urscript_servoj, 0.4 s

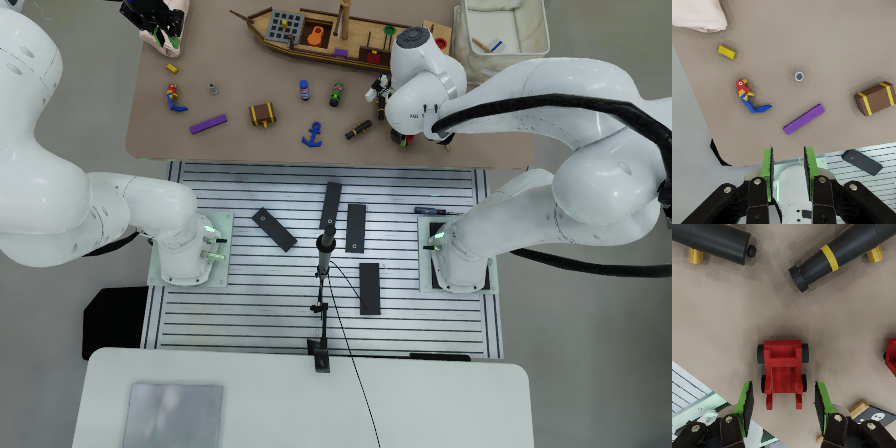R joints 36 -19 -1 -156 -6 126 -15, 279 -227 31, -9 -14 -99, 83 -56 0, 58. L joints -6 -30 2 -133 1 102 5, 388 380 252, 0 0 -100, -17 -99 0, 30. Camera -240 -26 1003, 25 0 -97, 3 -100 1
servoj([0.6301, -0.3318, -0.0193, -2.7229, -0.1035, 2.2057, -0.2557]) # right
rq_move(84) # right
servoj([-0.1046, -0.5298, 0.0267, -2.3192, 0.0143, 1.7747, 0.0856]) # left
rq_move(166) # left

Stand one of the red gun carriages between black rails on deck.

servoj([0.6303, -0.3302, -0.0195, -2.7229, -0.1039, 2.2072, -0.2553]) # right
rq_move(241) # right
